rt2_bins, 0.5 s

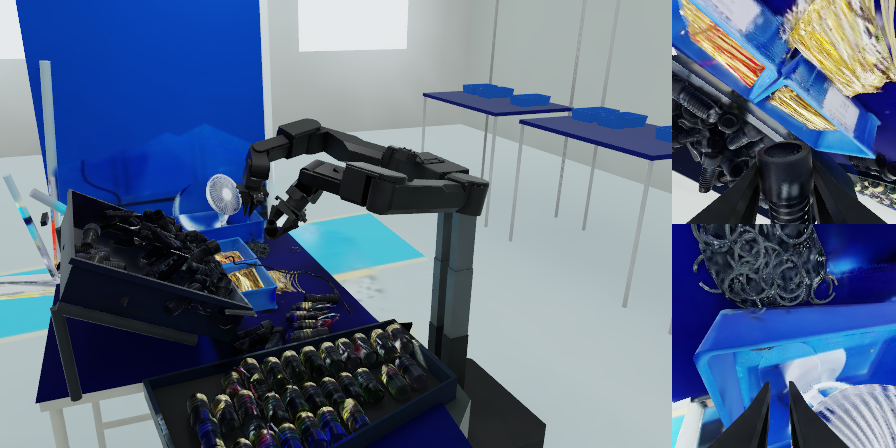R 678 -258 109, 23 -13 -96, 97 0 23, 14. L 686 79 160, 71 5 -71, -50 75 -44, 37. Base. Camera 1136 1656 777, -36 -87 -34, -92 38 0

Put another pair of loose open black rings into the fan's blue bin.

0 127 168 164 147 130 92 116 114 91 126 165 116 101 177 128 128 128
